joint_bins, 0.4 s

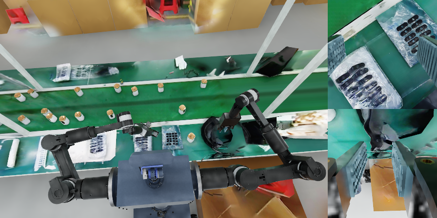R joints 20 5 -111 98 107 29, 321 -442 281, 1 -1 -100, -3 -100 1, 27. L joints -14 65 -105 96 -71 134, 379 17 245, 38 -30 -87, -60 -80 1, 71. Camera -137 -40 1398, 50 -3 -87, -8 -100 -1

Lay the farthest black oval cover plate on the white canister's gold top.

128 128 128 128 128 128 78 108 109 125 101 114 138 217
